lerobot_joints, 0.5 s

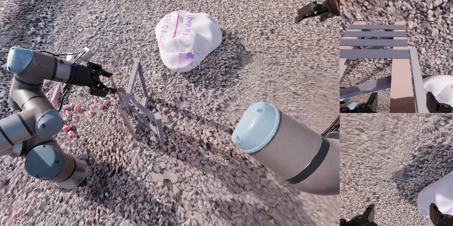R joints 44 -126 108 -92 -69 -40, 374 -533 425, 49 2 -87, 1 100 3, 88. L joints 38 -125 143 -149 -106 19, 278 219 278, 17 -69 -71, 97 24 1, 77. Camera -188 24 894, 45 -3 -89, -10 -100 -2
{"right_j1.pos": 44.4, "right_j2.pos": -126.2, "right_j3.pos": 108.4, "right_j4.pos": -92.2, "right_j5.pos": -69.2, "right_j6.pos": -40.2, "right_grip.pos": 100, "left_j1.pos": 38.4, "left_j2.pos": -125.5, "left_j3.pos": 142.9, "left_j4.pos": -149.4, "left_j5.pos": -106.3, "left_j6.pos": 19.0, "left_grip.pos": 88}

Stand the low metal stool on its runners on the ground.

{"right_j1.pos": 44.4, "right_j2.pos": -126.2, "right_j3.pos": 108.4, "right_j4.pos": -92.2, "right_j5.pos": -69.2, "right_j6.pos": -40.2, "right_grip.pos": 100, "left_j1.pos": 37.6, "left_j2.pos": -124.5, "left_j3.pos": 143.6, "left_j4.pos": -151.3, "left_j5.pos": -105.7, "left_j6.pos": 18.2, "left_grip.pos": 89}
